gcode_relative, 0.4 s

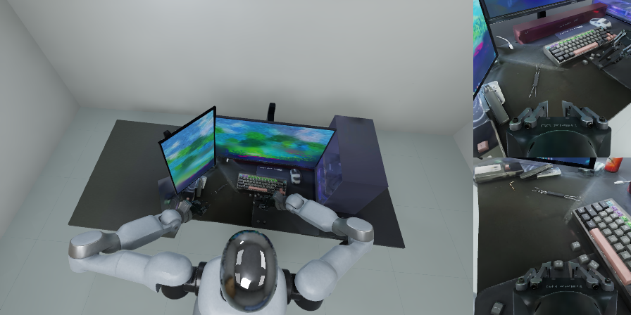R 506 -71 24, 28 65 -71, 92 -39 0, 30. L 434 205 120, 61 -47 -64, -60 -80 1, 25. Camera -105 38 1426, 55 2 -83, 8 -100 3

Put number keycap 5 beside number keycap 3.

T1 G91 G1 X2.0 Y4.9 Z-8.0 A0.0 B0.0 C0.0 S28.6
T2 G91 G1 X0.0 Y0.0 Z0.0 A0.0 B0.0 C0.0 S26.1
